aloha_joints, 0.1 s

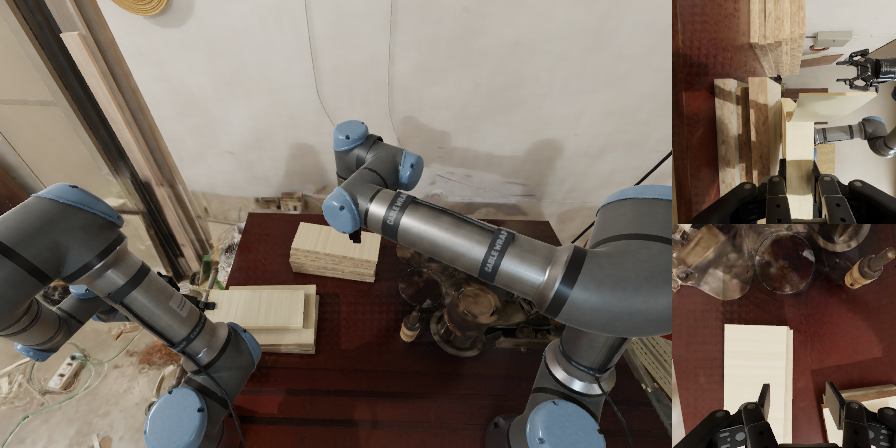R joints -36 -105 -84 -86 87 151, 457 13 255, -1 -9 -100, -99 13 0, 56. L joints -24 -122 -119 -117 64 89, 303 428 88, 4 -100 -3, 0 -3 100, 23. Camera -104 47 923, 66 3 -75, 3 -100 -1
[-0.415, -2.134, -2.072, -2.047, 1.115, 1.555, 0.27, -0.633, -1.829, -1.460, -1.500, 1.527, 2.632, 0.63]

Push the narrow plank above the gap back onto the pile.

[-0.412, -2.163, -2.076, -2.012, 1.117, 1.554, 0.00, -0.634, -1.825, -1.464, -1.498, 1.526, 2.631, 0.63]
